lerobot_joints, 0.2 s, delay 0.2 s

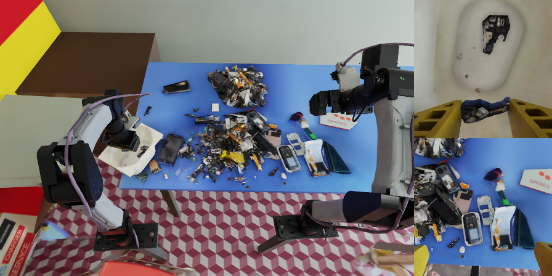R joints -12 77 99 -82 -6 -12, 278 -354 321, 50 0 -87, 1 -100 1, 94. L joints 1 94 73 -68 0 17, 292 313 114, 1 0 -100, -28 -96 0, 40. Camera -143 40 857, 53 -3 -85, -5 -100 0
{"right_j1.pos": -12.0, "right_j2.pos": 77.0, "right_j3.pos": 98.5, "right_j4.pos": -82.4, "right_j5.pos": -5.7, "right_j6.pos": -11.8, "right_grip.pos": 100, "left_j1.pos": 0.9, "left_j2.pos": 94.5, "left_j3.pos": 72.7, "left_j4.pos": -67.8, "left_j5.pos": 0.1, "left_j6.pos": 17.2, "left_grip.pos": 43}

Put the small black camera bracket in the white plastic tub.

{"right_j1.pos": -12.0, "right_j2.pos": 77.0, "right_j3.pos": 98.5, "right_j4.pos": -82.4, "right_j5.pos": -5.7, "right_j6.pos": -11.8, "right_grip.pos": 100, "left_j1.pos": 0.8, "left_j2.pos": 95.1, "left_j3.pos": 73.1, "left_j4.pos": -68.4, "left_j5.pos": 0.1, "left_j6.pos": 17.1, "left_grip.pos": 66}
